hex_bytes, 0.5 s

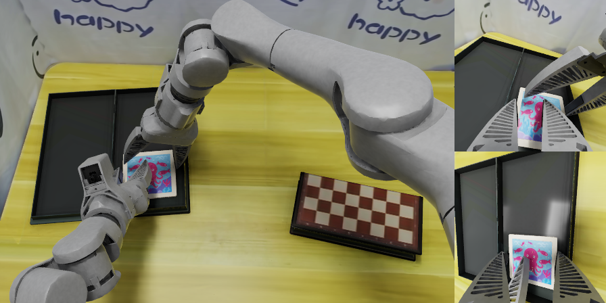R -157 824 465, -36 93 -4, 93 37 10, 98. L -196 830 443, -1 64 77, 95 -22 19, 49. Camera 861, 0 86 51, 100 0 0

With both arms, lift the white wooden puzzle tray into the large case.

7F280881680080080030C7E57F87FC80080080098A
